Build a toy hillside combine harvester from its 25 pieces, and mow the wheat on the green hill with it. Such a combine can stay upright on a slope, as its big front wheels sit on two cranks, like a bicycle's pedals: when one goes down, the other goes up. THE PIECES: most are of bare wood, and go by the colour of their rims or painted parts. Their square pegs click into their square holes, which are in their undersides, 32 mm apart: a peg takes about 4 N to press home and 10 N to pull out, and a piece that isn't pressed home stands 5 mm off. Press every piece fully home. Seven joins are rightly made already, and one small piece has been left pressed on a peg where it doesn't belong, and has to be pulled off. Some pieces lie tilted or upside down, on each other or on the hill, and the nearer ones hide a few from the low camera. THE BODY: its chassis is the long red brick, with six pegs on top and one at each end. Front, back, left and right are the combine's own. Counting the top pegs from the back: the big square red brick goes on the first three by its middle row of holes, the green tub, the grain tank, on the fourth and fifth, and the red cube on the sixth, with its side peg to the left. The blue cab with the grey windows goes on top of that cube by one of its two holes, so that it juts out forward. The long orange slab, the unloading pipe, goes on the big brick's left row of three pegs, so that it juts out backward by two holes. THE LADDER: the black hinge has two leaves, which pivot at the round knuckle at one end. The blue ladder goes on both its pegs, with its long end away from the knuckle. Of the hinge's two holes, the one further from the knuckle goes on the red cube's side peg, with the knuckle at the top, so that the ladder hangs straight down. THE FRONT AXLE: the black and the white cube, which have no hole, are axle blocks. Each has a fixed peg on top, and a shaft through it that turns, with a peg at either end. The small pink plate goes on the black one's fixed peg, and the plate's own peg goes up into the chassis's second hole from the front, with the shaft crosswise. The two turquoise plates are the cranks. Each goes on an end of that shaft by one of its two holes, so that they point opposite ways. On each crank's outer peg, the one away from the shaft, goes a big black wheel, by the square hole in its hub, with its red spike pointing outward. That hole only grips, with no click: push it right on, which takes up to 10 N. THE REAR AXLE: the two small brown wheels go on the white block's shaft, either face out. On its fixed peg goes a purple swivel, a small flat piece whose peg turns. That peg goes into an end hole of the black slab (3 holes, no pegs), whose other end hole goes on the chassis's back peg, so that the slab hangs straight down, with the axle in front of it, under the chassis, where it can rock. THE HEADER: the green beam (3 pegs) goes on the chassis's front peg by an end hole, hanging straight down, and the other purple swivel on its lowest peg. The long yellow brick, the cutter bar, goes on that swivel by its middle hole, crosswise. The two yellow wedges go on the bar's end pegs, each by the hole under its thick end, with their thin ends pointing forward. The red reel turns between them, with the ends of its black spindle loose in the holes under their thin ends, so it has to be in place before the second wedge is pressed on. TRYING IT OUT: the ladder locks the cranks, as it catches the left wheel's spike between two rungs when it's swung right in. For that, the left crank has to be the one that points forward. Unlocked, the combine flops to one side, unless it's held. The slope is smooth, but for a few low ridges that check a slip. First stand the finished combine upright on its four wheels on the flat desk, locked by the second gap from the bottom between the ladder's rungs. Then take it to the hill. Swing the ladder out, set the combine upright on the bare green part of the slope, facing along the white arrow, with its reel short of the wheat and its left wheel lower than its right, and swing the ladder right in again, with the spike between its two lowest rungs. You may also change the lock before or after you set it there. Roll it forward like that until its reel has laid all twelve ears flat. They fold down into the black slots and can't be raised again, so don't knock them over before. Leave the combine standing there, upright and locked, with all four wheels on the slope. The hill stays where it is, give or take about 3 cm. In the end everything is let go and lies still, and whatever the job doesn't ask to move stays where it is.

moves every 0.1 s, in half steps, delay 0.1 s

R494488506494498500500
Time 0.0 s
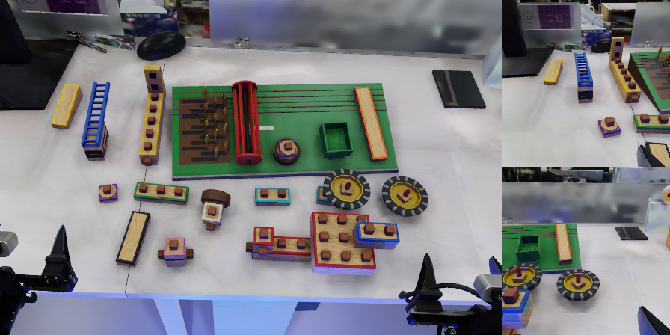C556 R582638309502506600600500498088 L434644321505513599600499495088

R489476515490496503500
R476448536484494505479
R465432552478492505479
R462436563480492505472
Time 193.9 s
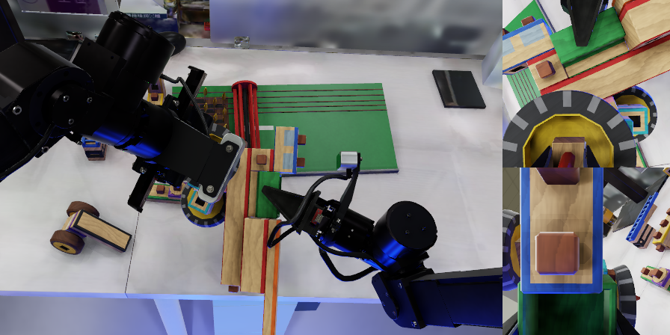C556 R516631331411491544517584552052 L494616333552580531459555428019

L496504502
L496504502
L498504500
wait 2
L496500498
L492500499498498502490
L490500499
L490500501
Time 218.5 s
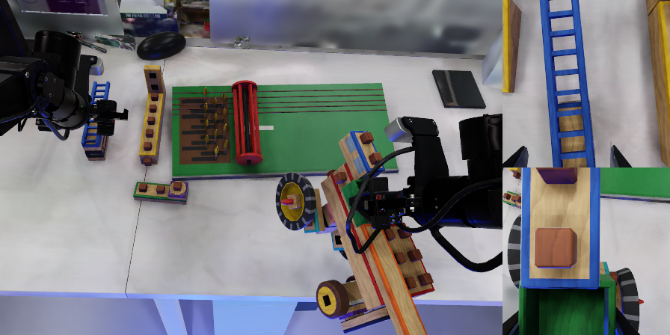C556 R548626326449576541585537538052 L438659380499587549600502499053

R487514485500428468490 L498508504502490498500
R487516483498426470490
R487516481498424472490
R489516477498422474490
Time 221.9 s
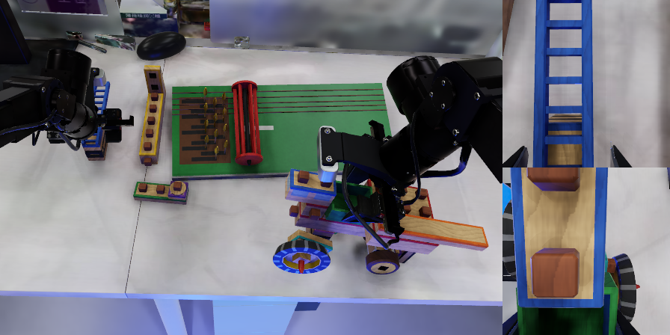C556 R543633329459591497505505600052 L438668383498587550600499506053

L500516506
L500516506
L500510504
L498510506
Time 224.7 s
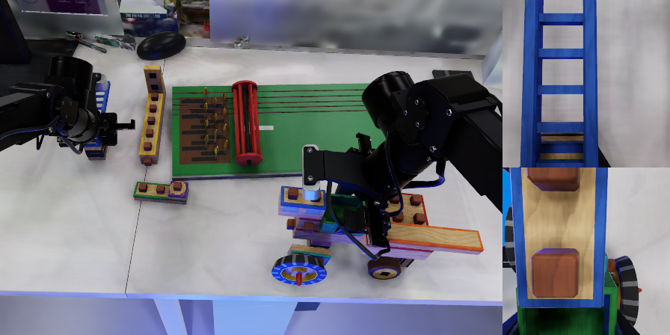C556 R542640327469595498505503600052 L438672384499587550600498506031

R510510505504500494490
R508512505504500496490
R506510506
R504508506
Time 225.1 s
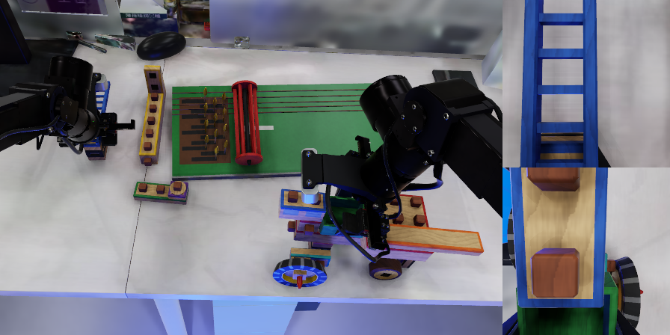C556 R542641327471596499505503600052 L438672384499587550600498506031

R504506506
R506508506
R506508506
R504508506
R504506506
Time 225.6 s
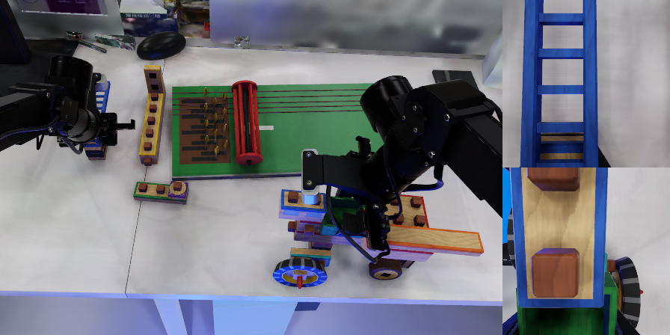C556 R542641327471596499505502600052 L438672384499587550600498506031

R504506506
R504506506
R504504506
R504504506 L500488498
R504504506 L500476498
R504504506 L501452482500506504490
R504504506 L502428472502510508490
R504504506 L501414446503520514490
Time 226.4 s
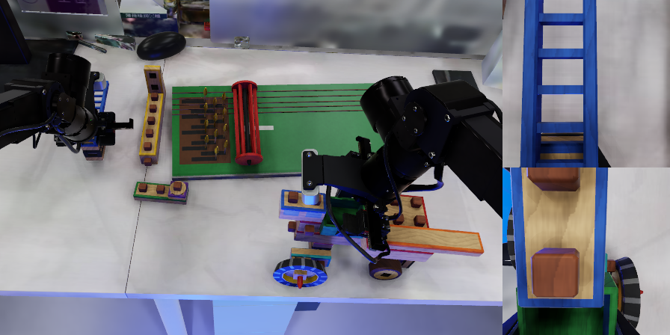C556 R542641327471596500505502600052 L438668382499587549600499505031

R504504506 L501422420499528520490
R504504506 L500432400496534526490
R504504506 L497438394496536528490
R504504504 L497450390496538528490
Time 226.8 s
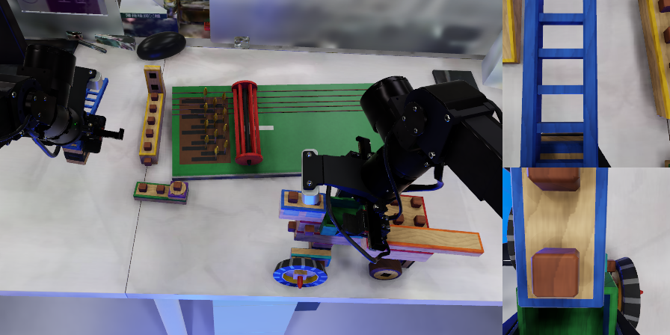C556 R542641327471596500505502600052 L438653367497587549599510487031

R504504506 L495458388496540528490
R504504506 L516472401492544533490
R504504504 L535482416490550535490
R504504506 L566496436486556539490
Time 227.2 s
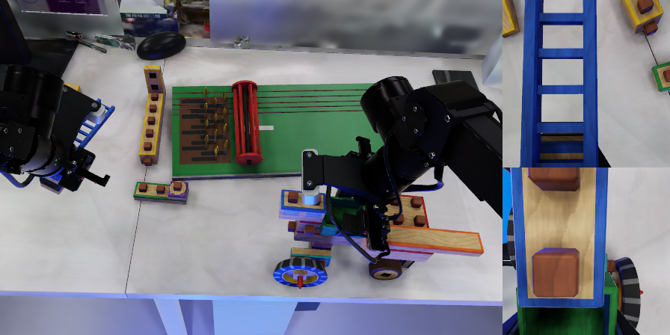C556 R542641327471596500505502600052 L440645347494588548588527462031

R504504504 L581502447483558541490
R504504504 L587500452485560545490
R504504504 L581494455489558545490
R504504504 L575490451491558547490
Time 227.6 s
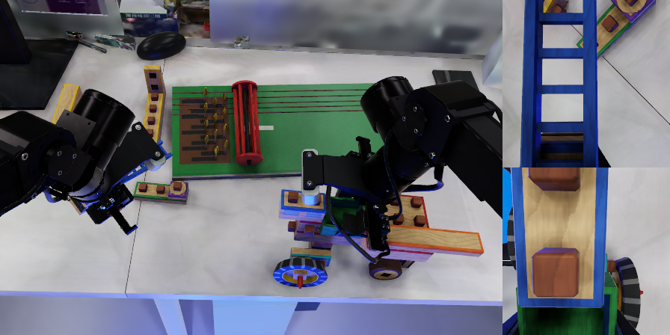C556 R542641327471596500505502600052 L456645336490590543558540429031

R504504504 L571488449493560547490
R504504504 L567484446497560546490
R504504504 L563480446499560546490
R504504504 L559476444503560548490
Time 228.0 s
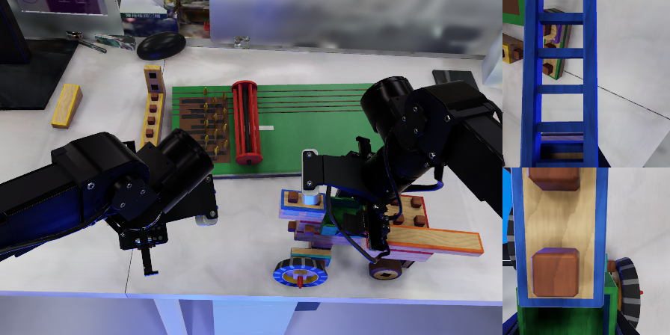C556 R542641327471596500505502600052 L470643326483588545513547413031

R504504504 L556474442505560548490
R504504504 L552470441509560548490
R504504504 L550466441511560545490
R504504504 L548462439515560545490
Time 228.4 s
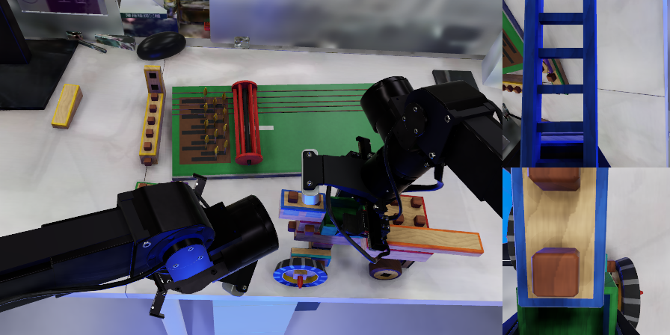C556 R542641327471596500505502600052 L483638315481581555464547419031

R504504504 L548462437517560545490
R504504504 L548460437519560545490
R504504504 L548458437523560543490
R504504504 L557470456523556541490
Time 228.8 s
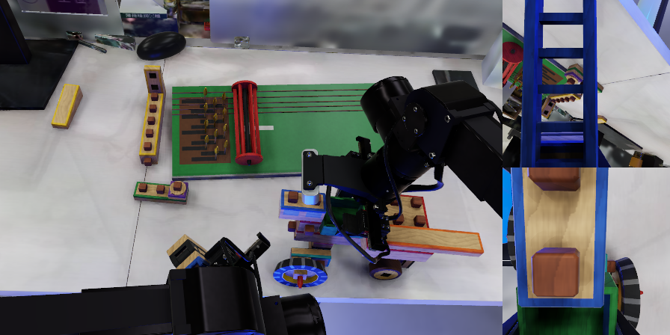C556 R542641327470596500505502600052 L494631302487571569426539446031

R504504504 L568482474522554539490
R504504504 L585504511520548537490
R504504504 L600518534518544535490
R504504504 L605528551520540535490
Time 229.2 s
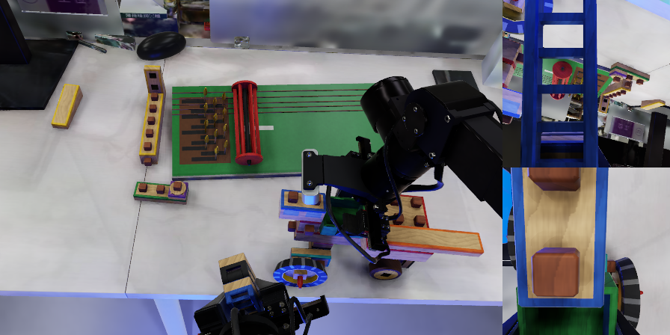C556 R542641327470596500505502600052 L508631298497562579405524478031

R504504504 L604530558522538537490
R504504504 L588522561520532533490
R504504504 L572514562518526529490
R504504504 L541502550515514519490
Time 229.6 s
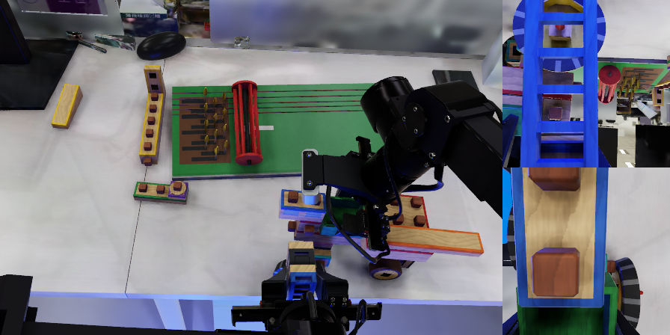C556 R542641327470596500505502600052 L526638308503555584400505501031

R504504504 L520496535511508511490
R504504504 L505492518506502506490
R504504504 L503492510
R504504504 L498492506
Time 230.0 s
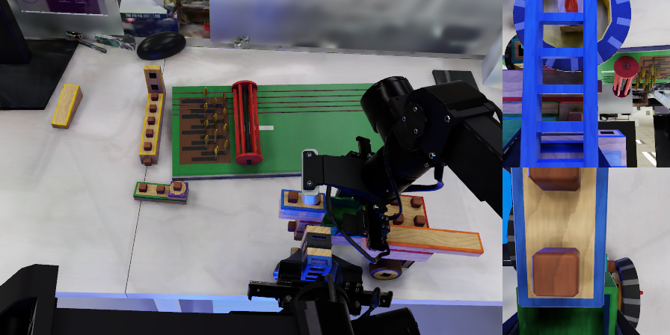C556 R542641327470596500505502600052 L531639313505552585400499506031

R504504504 L498494506
R504504504 L498494504
R504504504 L498492504
R504504504 L496494504
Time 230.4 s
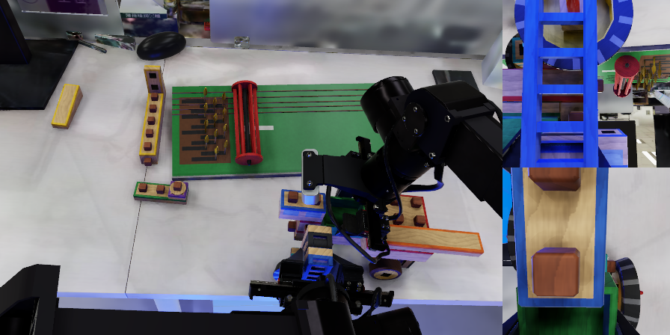C556 R542641327470596500505502600052 L531639314505551586400499506031

R504504504 L498498502
R504504504 L498500502
R504504504
R504504504
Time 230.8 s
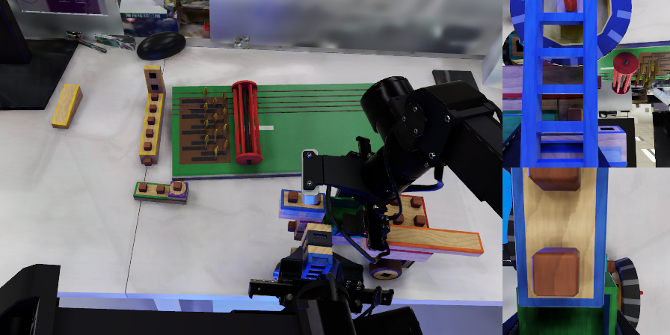C556 R542641327470596500505502600052 L531638314504551586400498506031

R504504504
R504504504
R504504504 L500508504
R504504504 L499516508
R504504504 L501522512
R504504504 L501520514500502498490
R504504504 L503518512
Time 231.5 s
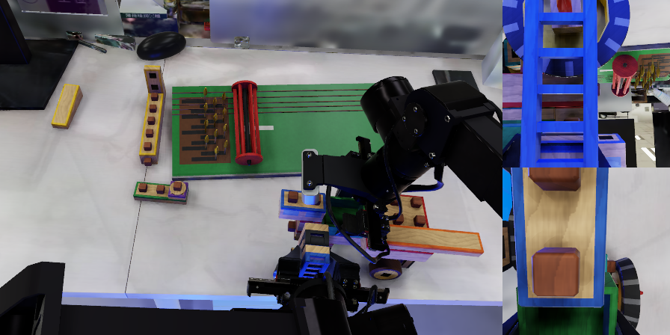C556 R542641327470596500505502600052 L530641316504550586400497506031

R504504504 L504510506
R504504504 L506502504
R504504504 L504502506
R504504504 L504502504
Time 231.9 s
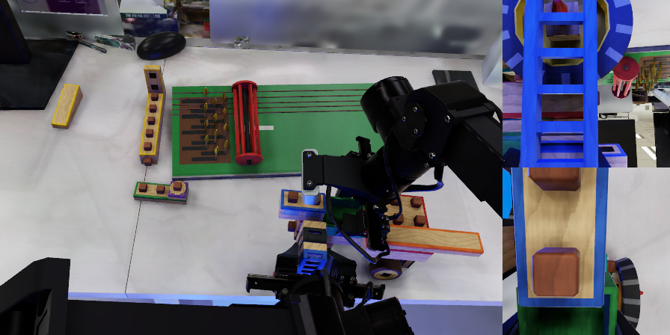C556 R542641327470596500505502600052 L530643317504549587400497506031

R504504504 L504502502
R504504504
R504504504 L504502500
R504504504 L504502504
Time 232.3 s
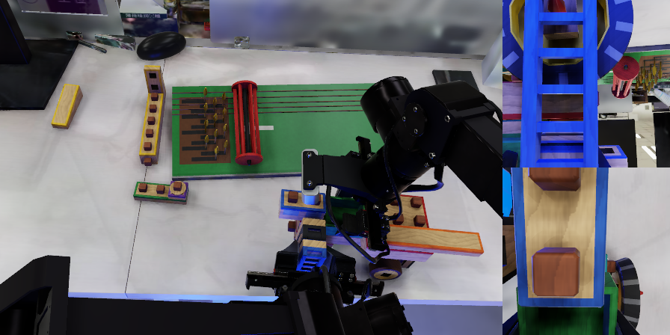C556 R542641327470596500505502600052 L530643318504549587400497506031

R504504504 L504502508
R504504504 L504502508
R504504504 L504502508
R504502502 L502500506
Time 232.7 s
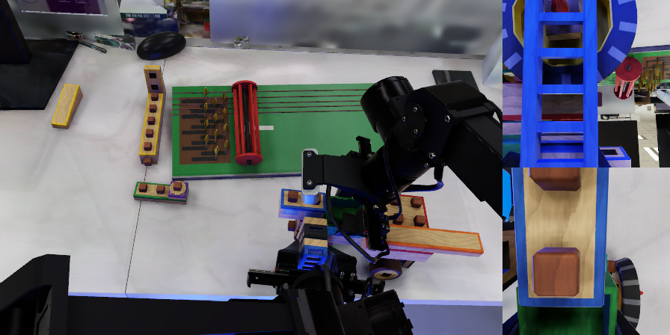C556 R542641327470596500506502600052 L530643319504550586400497507031

L502500506
L500500504
hold
hold
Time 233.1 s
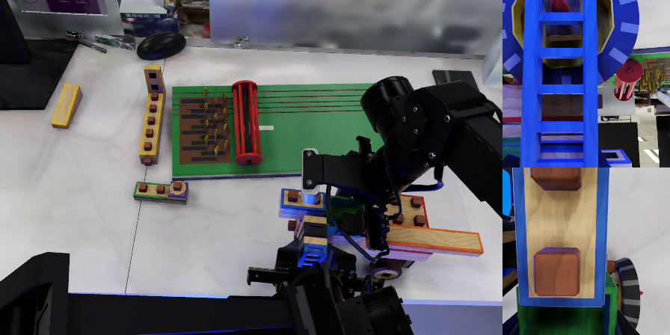C556 R542641328470596500506501600052 L530643320505551586400498507031

hold
hold
hold
R504504494498498496490 L499498514
R505504486494498496490 L498496528500498498490
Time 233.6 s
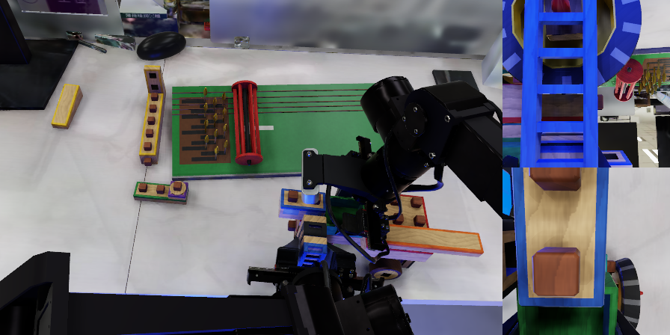C556 R542641327470596500506502600052 L531643320505550586400498507031

R504508472488496495490 L492496533500496498490
R505510458482496493490 L488496533502492498490
R505510456480496493490 L486494531504492498490
R505508460482496493490 L486494529504490498490
